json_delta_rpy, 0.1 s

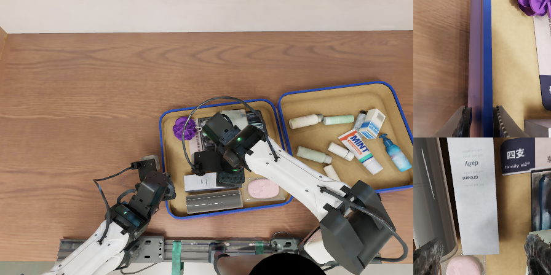R 208 -15 109, -3 18 -98, 100 2 -2, 64. L 206 160 44, 64 -16 -75, 13 -94 31, 15. Camera 18 16 914, 34 2 -94, 1 -100 -2

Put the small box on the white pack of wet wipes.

{"right": {"position": {"x": 3.2, "y": -14.1, "z": 0.2}, "rotation": {"roll": 0.1, "pitch": 0.1, "yaw": -3.2}}, "left": {"grip": 0.08}}
